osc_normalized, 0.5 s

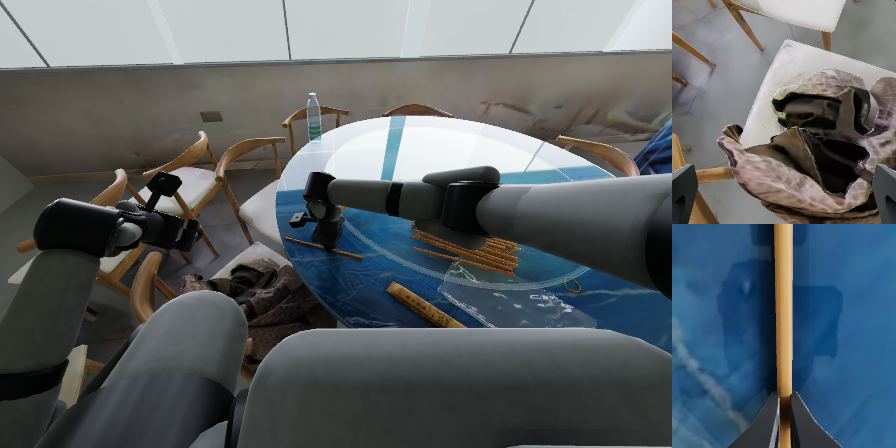R 483 79 12, 2 0 -100, 95 -31 2, 5. L 419 420 164, 65 4 -76, -18 -96 -21, 89. Base. Camera 61 60 549, 70 0 -72, 0 -100 0

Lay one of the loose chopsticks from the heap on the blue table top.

[-0.006, -0.001, 0.000, -0.003, 0.002, 0.000, 0.60, 0.000, 0.000, 0.000, 0.000, 0.000, 0.000, -0.98, 0.000, 0.000, 0.000]
